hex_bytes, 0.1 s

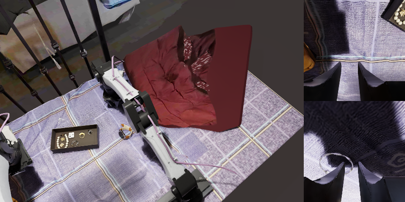R -181 936 547, 4 99 15, 99 -2 -14, 21. L -458 822 219, -21 94 27, 81 1 59, 27. Camera 958, 0 86 52, 100 0 0

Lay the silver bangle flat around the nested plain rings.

800800800800800800C258008008007F67F47F9B33
